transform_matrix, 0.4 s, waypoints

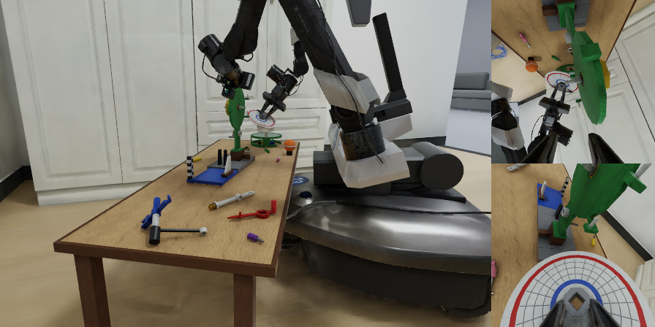R 283 -238 469, 53 44 -72, 84 -24 48, 22. L 319 16 589, 1 -95 -30, 98 -6 21, 30. Camera 76 1048 600, 21 -95 -25, -98 -21 0
right matrix: -0.038 0.844 0.535 0.283 0.868 -0.237 0.436 -0.238 0.495 0.481 -0.724 0.469; gripper: 0.022
left matrix: 0.217 0.976 0.010 0.319 0.295 -0.056 -0.954 0.016 -0.930 0.210 -0.300 0.589; gripper: 0.030

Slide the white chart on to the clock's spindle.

right matrix: -0.367 0.681 0.634 0.224 0.909 0.115 0.402 -0.212 0.201 0.723 -0.661 0.530; gripper: 0.000
left matrix: 0.217 0.976 0.008 0.319 0.295 -0.057 -0.954 0.016 -0.931 0.210 -0.300 0.589
